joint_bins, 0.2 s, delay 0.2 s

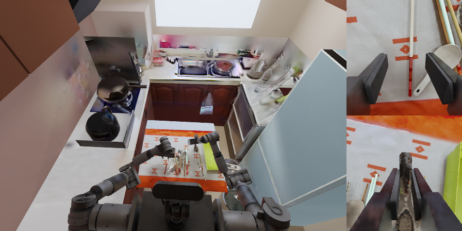R joints 147 -91 -114 -70 17 92 12, 628 -139 103, 49 12 -87, 23 -97 -1, 10. L joints -127 -102 148 -86 -23 111 -60, 481 96 76, 7 0 -100, -10 -100 -1, 37. Camera -110 5 1261, 66 3 -75, 5 -100 0

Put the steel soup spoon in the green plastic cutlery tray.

121 137 141 134 124 118 120 0 128 127 128 129 128 128 128 116
